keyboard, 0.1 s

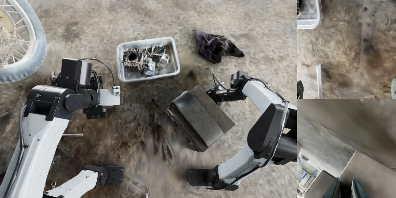R 236 674 207, -74 66 9, 38 54 -75, 15. L -207 492 162, 1 94 33, 9 33 -94, 97. Camera 726, -4 95 30, 100 5 0

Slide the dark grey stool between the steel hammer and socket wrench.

R> a6 i1 q1
